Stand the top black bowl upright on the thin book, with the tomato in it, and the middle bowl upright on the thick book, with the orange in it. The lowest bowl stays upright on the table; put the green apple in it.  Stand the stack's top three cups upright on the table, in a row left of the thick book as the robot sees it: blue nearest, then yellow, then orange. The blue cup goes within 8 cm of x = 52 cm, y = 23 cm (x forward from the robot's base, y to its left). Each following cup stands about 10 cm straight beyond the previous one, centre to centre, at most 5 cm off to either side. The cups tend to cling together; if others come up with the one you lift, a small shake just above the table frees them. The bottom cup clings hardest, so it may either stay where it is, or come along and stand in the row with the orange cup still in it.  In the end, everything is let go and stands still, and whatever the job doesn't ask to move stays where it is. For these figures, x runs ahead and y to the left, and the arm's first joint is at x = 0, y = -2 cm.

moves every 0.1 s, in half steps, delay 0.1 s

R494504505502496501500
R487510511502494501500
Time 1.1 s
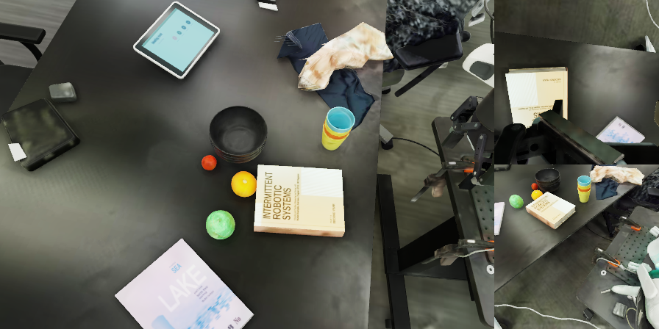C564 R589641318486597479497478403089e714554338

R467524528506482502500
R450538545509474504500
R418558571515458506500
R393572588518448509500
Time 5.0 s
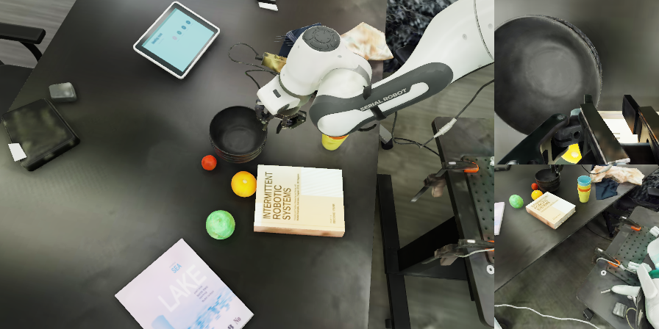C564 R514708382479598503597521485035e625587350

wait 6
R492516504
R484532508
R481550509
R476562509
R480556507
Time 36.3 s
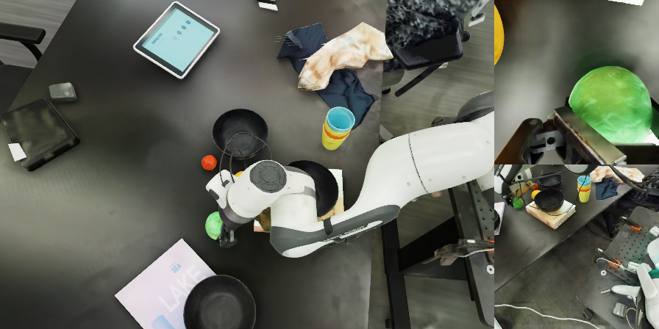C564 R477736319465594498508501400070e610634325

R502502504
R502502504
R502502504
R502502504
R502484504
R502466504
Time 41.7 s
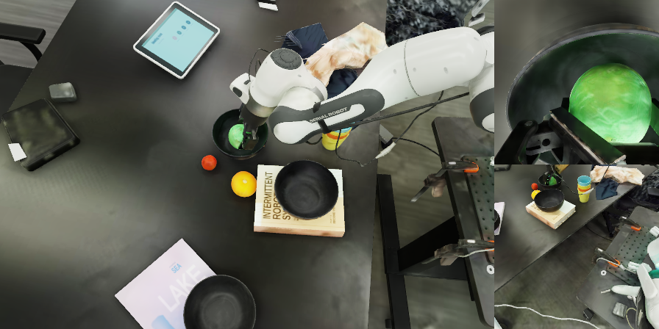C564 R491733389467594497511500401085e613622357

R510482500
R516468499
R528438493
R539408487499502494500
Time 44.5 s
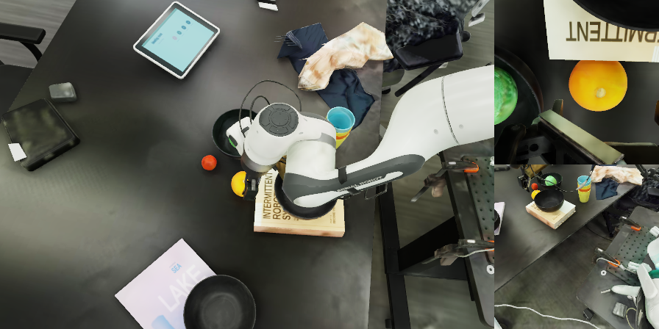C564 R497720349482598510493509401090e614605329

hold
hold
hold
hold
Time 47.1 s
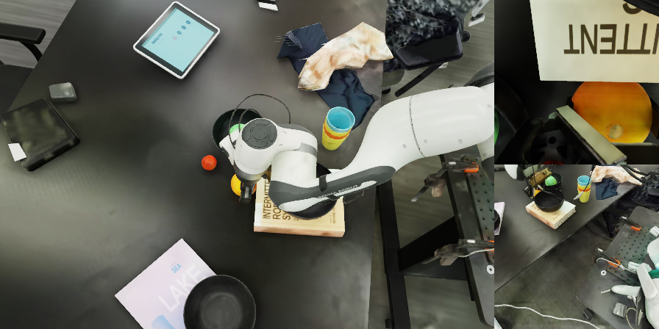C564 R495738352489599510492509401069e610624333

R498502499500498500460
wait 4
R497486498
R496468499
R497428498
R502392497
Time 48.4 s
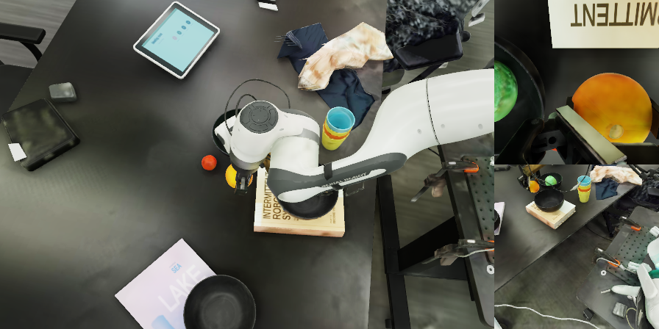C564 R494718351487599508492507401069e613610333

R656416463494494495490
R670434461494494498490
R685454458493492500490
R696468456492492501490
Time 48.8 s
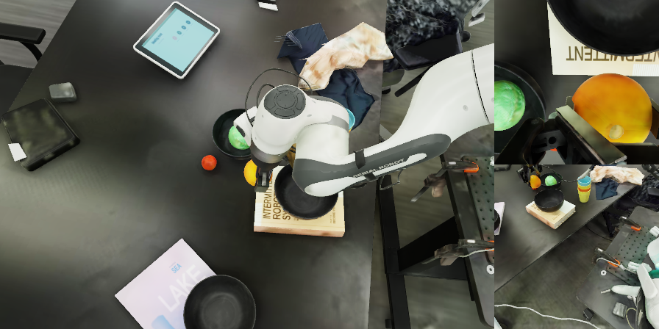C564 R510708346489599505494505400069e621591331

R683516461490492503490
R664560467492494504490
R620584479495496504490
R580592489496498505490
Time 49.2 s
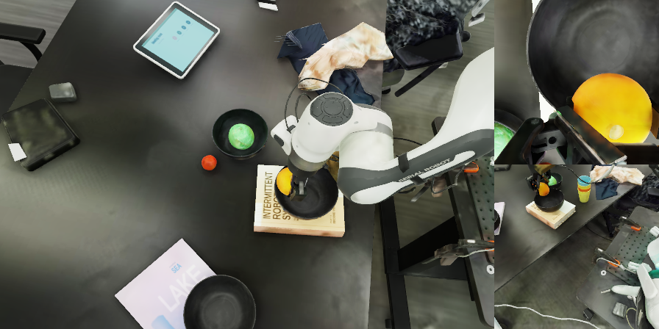C564 R530715340491600502497502400068e628580330

R544570498495500506490
R520552503495500506490
R511528506497500508490
R506510505498500506490
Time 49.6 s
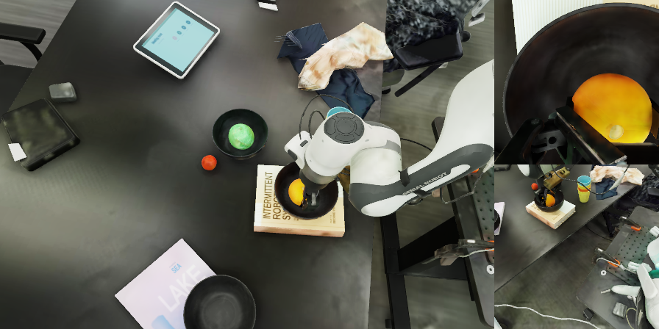C564 R535725340491600501498501400068e627582330

R505498504498500506490
R504494501498502506490
R504494501498502506490
R504494501498502506490
R504494501498502506490
R504494501498502506490
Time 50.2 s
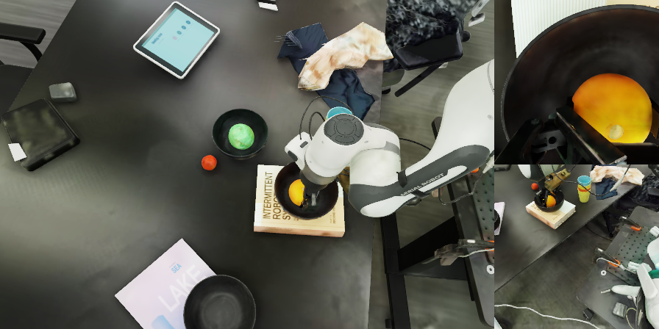C564 R535726340490600501497501400068e626583330

R508496503
R510496503
R512496501
R510494500
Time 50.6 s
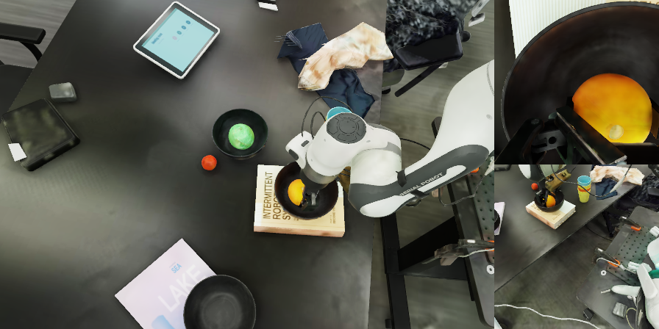C564 R535726340488599501497500400068e626583330

R509492502
R507492500
R507492500
R507492500
R507492500
R507492500
R510492500
R508492499
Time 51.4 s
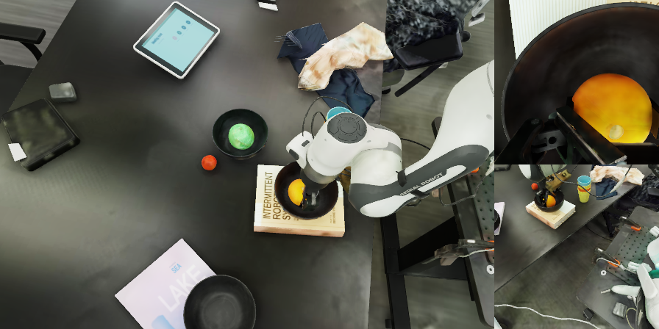C564 R535726340488599501497500400068e626583330

R507494500
R504494501
R504496501
R504496501
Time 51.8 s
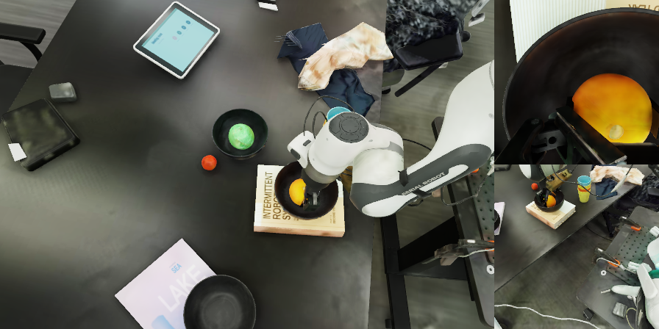C564 R535726340488599501497500400068e627582330

R503496500
R503496500500500500521
R503496500500500500521
R503494500500500500521
R503492500500500500515
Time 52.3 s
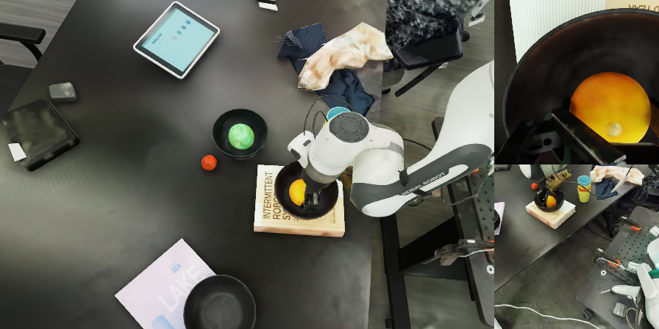C564 R535726340488599500497500400084e627582330

R506476502500500500506
R509460502
R518428509
R530402517500502497500
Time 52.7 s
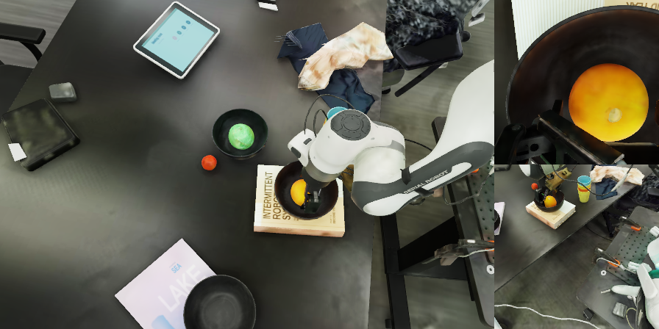C564 R535722340486599500497500400090e630579330

R561398559499512492500
R588400597499520487500
R607410628499528484500
R616418640497532483500
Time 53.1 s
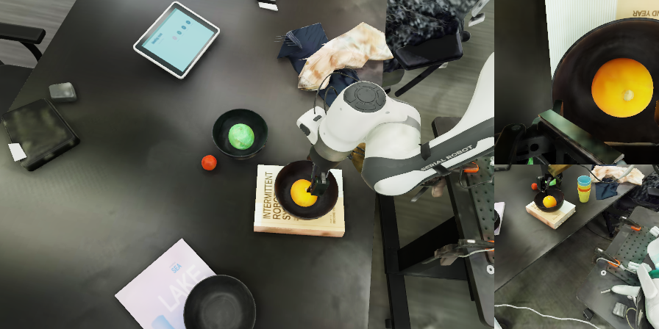C564 R541708352488599501489500401090e638571334

R617420641496532482500
R616422640496532482500
R610424633497532483500
R604426629499530484500
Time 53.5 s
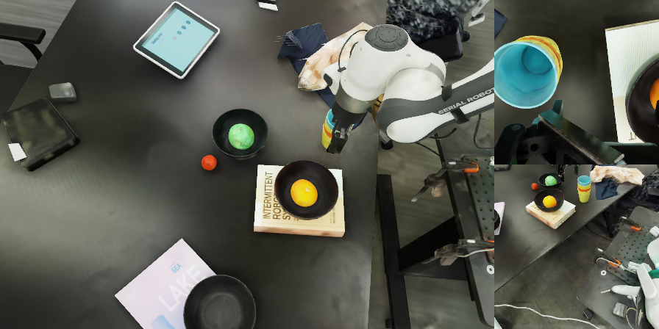C564 R556697374494600500472498404090e648563340

R582470595499524487500
R559512561501518488500
R537540527501510488500
R520550510502504491500
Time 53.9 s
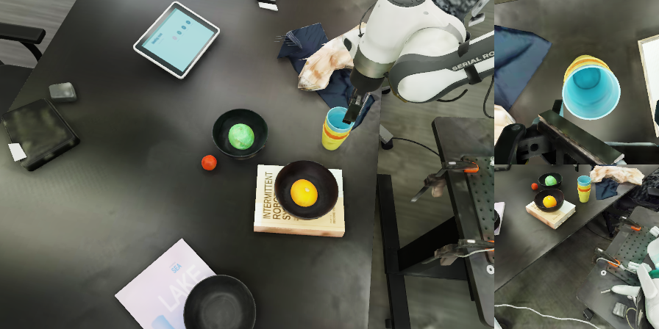C564 R567694386497600499463498407090e653560343

R504538508502504494500
R496526509
R492516511
R490510510
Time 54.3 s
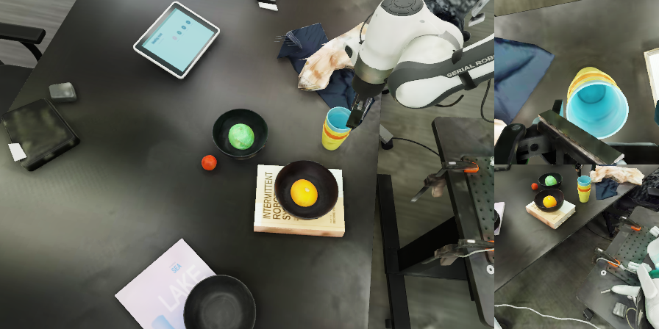C564 R569698386500600499463499407090e652561344

R490508510
R490508510
R490508510
R490508510
R490508510
R490506507
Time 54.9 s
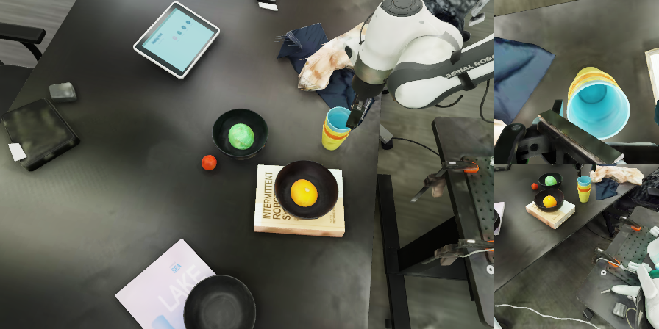C564 R568699387500600499462499407090e651561344

R491502506
R491500506
R492500504
R494500505
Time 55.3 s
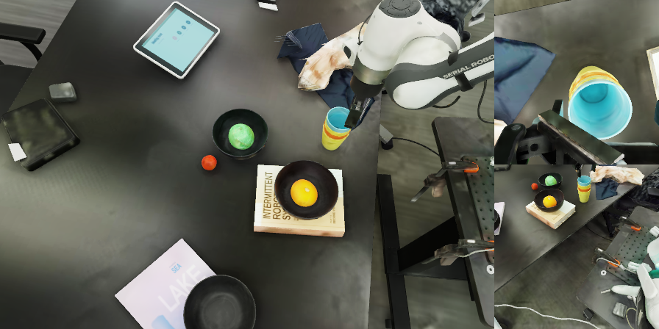C564 R568699387500600499462499408090e651562344

R495500504
R495500504
R495500504
R495500504
R495500504
R495500504
R496500502
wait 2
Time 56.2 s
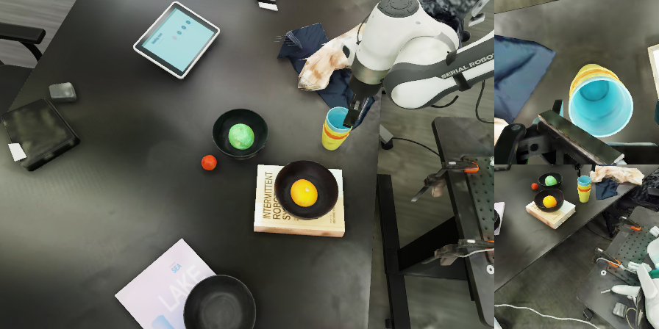C564 R567699387500600500461500408090e650562344

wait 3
R506514499
R510528497
R515552496
R516570495
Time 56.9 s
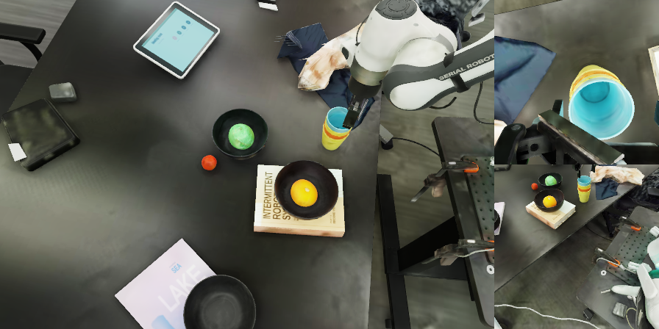C564 R568702387501600500461500408090e648564344

R499566502
R481554509
R464530516
R453514520
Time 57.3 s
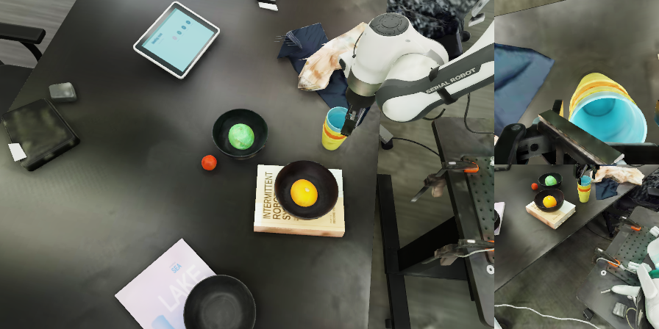C564 R568711387502600500460501408090e643567345

R461504516
R477502508
R490502503499496502460
R497500498497496500460
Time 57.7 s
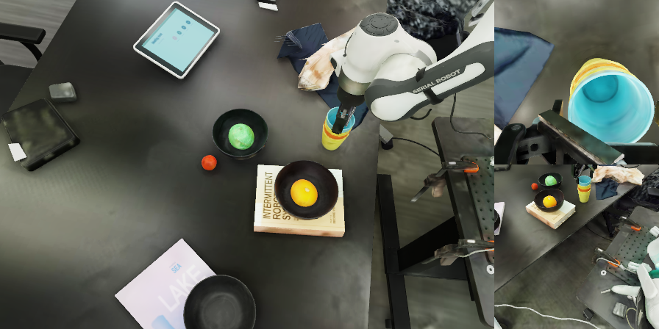C564 R563711390500600501460501408088e640569345

R500498497497496500460
R500496497497496500460
R500494497497496500460
R500494497497496500460
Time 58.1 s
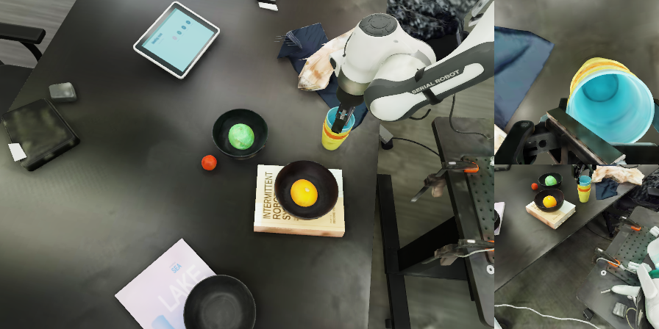C564 R563711390500600501460501408080e640569345

R501488496
R502482497
R504470495
R505460496
R506452495
R511448496
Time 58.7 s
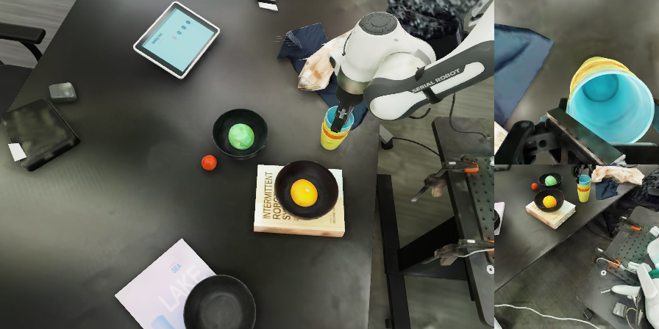C564 R562709390499600501460501408080e641569345

R514452495
R515460493
R516470495
R518478493500496497490
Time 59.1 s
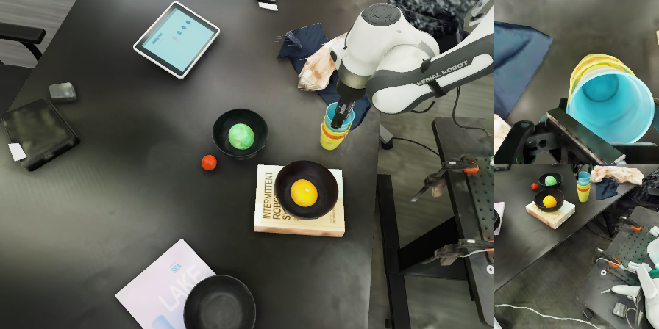C564 R561705390499600500460500408080e643567345

R519482494
R519482494500496497490
R519482494500496497490
R519482494500496497490
R519482494500496497490
R519482494500496497490
R516484495
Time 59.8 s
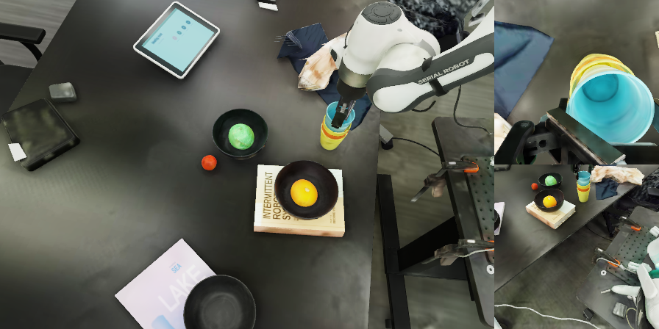C564 R562705390499600500460500408080e643567345

R513488492
R509494494
R508498496
R507500498
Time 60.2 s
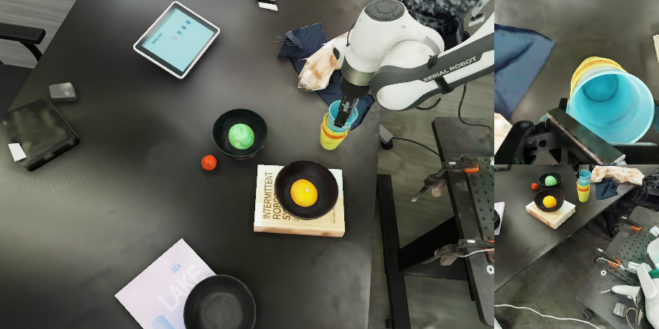C564 R563703389500600500461500408080e645566345

R506500499
R504500498
R504500498
R504500498
R504500498
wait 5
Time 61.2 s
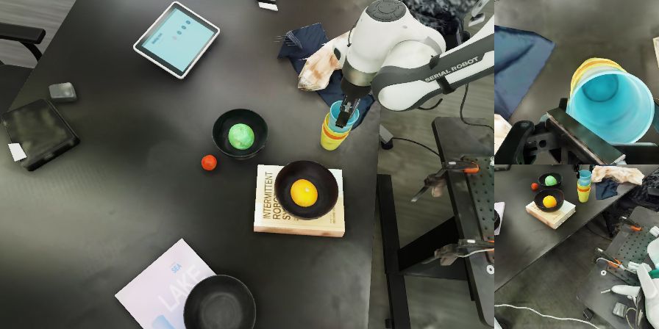C564 R563703389500600500462500408080e646565345

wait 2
R499484502
R499468502
R491436498
R484408495503500502490
R434424479512502514490
R387450461521504523490
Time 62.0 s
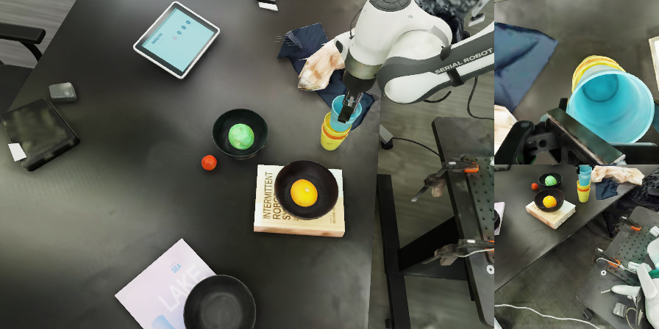C564 R562693389498600502464501407080e649563343

R349490446527506530490
R323520444532506534490
R312540448536506536490
R303550457537506537490
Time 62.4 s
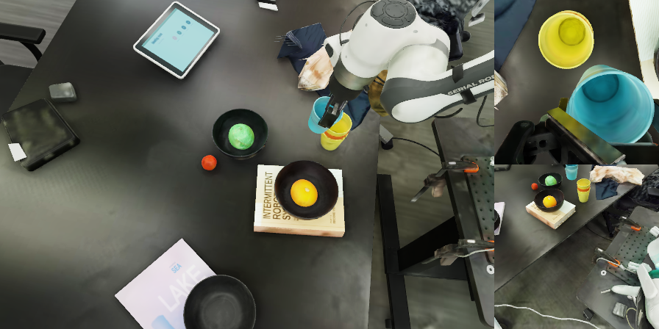C564 R542689378483597515462508408080e646565337

R300554462536506539490
R296552464536504539490
R292550461538504540490
R291548460538504540490
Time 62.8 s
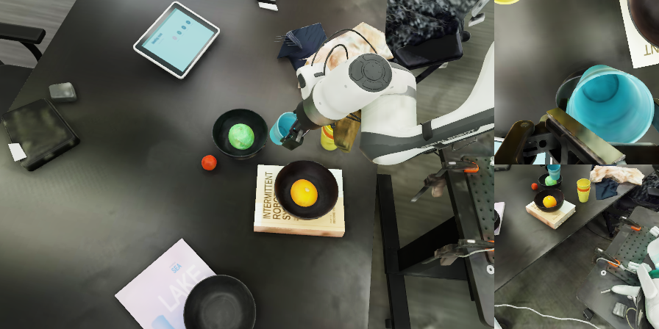C564 R518693371468590531459516410080e634576326

R290548455539502541490
R291548453539500541490
R307548455536498539490
R323550457533496537490
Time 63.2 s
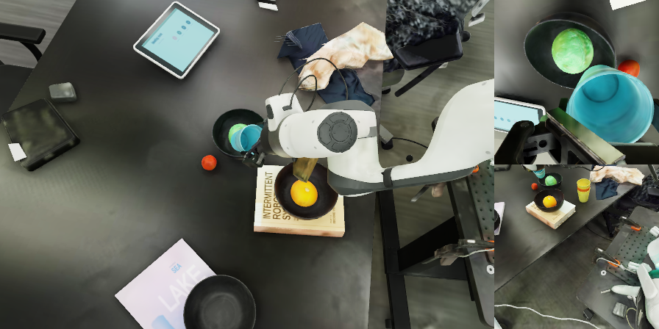C564 R493696364455576546453523415080e623595313

R357560472524496528490
R387568484517496520490
R420572498511498513490
R444570506504498508490
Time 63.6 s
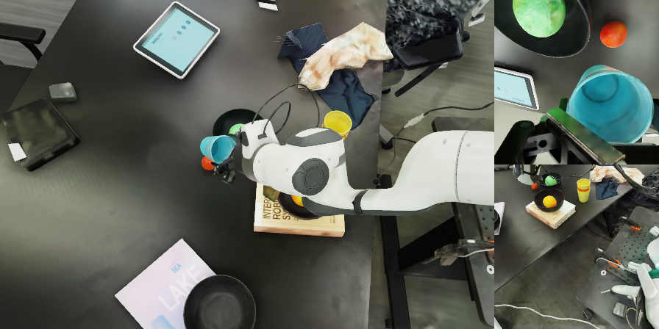C564 R478701360446566553452528417080e617613309

R461556506
R472544504
R480536500
R485534497
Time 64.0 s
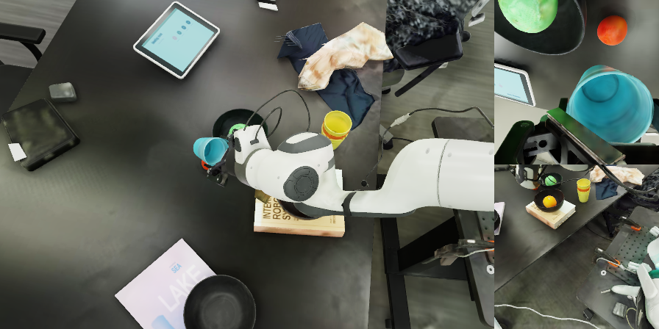C564 R474704362445564554452528417080e615619310

R488534496
R491536496
R491536496
R491538496
R492538497
R491538498
R491538498
R491538498
R492538497
R492538497
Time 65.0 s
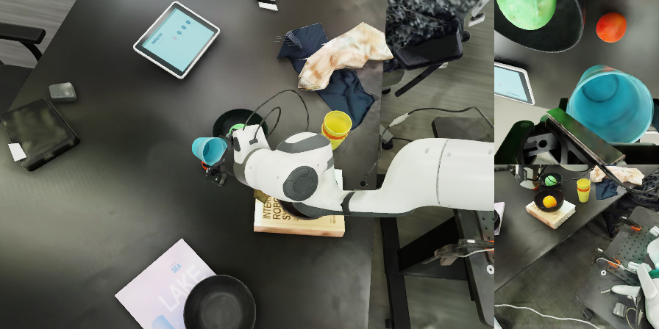C564 R474704362445564554452528417080e614620311

R491534496
R491526496
R491522496
R492520494
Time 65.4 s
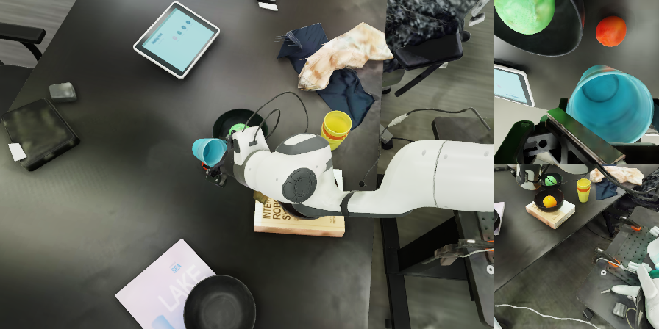C564 R474705362445564554452528417080e614621311

R494522495
R494522495
R494522495
R494522495
R494522495
R494524495
R494522495
R495518496
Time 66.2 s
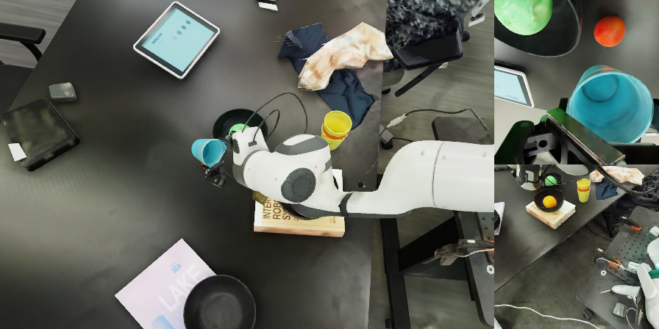C564 R473706362445564553452528417080e614622311

R496512495
R498508496
R498506496
R498506496
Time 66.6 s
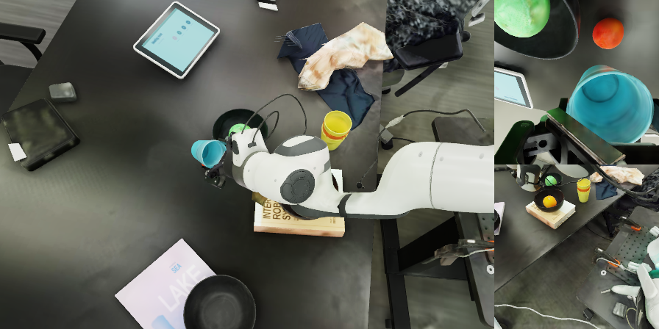C564 R473707362444564553452528417080e614624312

R495516504498502499490
R491526508500504497490
R483542520502504494490
R475554527505504494490
R471558533
